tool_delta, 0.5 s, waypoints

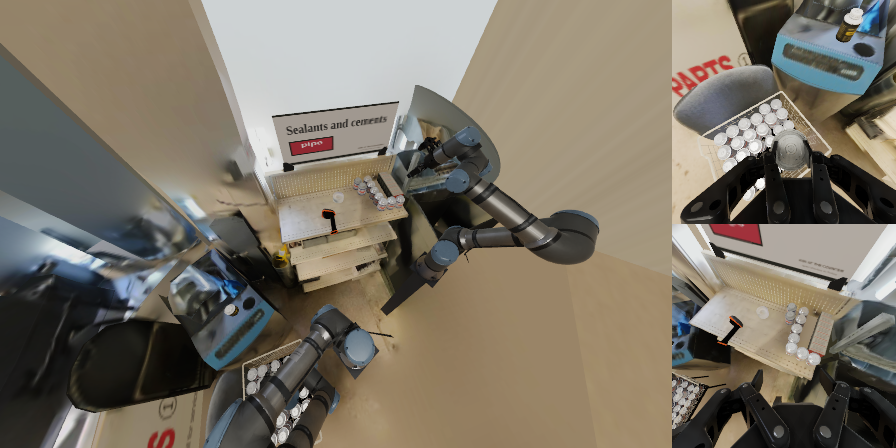R 408 646 798, -31 87 38, 77 0 63, 87. L -320 1277 -86, -45 89 12, 24 -1 97, 42. Camera 1072, 0 81 58, 100 0 0

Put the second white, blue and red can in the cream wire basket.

L367400636513500476485
